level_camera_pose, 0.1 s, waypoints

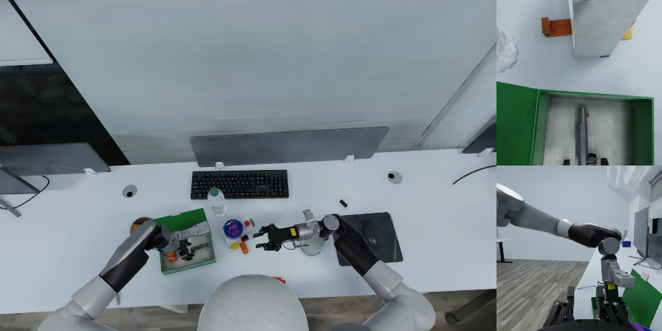R 14 985 281, -95 -22 -24, -25 3 97, 28. L -266 1221 312, 26 96 9, 33 0 -94, 40. Camera 1252, -2 87 50, 100 2 0
R504746320405478476475503597028 L433805328526596509533500406040

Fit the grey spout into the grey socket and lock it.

R503746320405478476475504597028 L434808328526596509533500406040
